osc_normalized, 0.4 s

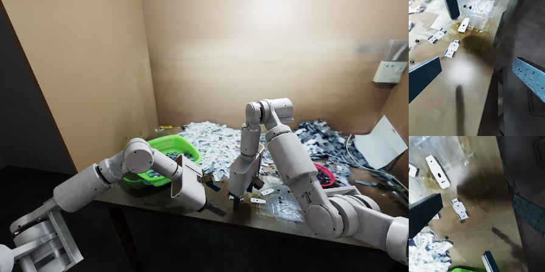R 506 -121 64, 1 -1 -100, -82 58 -1, 94. L 494 -36 74, 7 -70 -71, -100 -9 -1, 94. Base. Camera 51 6 590, 86 0 -52, -1 -100 -2

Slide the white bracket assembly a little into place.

[0.000, 0.000, 0.000, 0.000, 0.000, 0.000, -1.00, 0.000, 0.000, 0.000, 0.000, 0.000, 0.000, -1.00, 0.113, -0.060, 0.017]
